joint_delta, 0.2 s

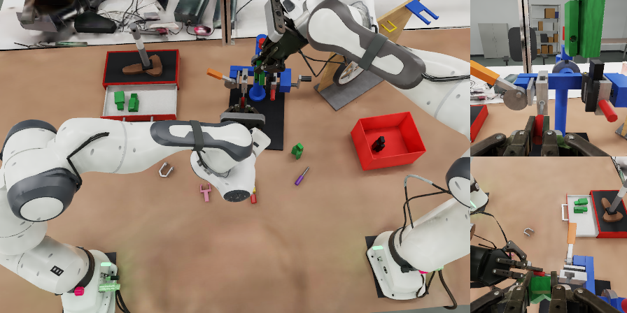R joints 31 0 1 -103 36 119 -69, 473 -73 461, 0 61 -79, 100 0 0, 25. L joints -31 20 -40 -117 106 113 -128, 447 -30 313, 96 -13 -26, -13 -99 0, 13. Camera -164 24 1267, 41 -2 -91, -6 -100 -1

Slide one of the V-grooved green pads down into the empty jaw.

R502524505501512549513475 L500500500500500500500487
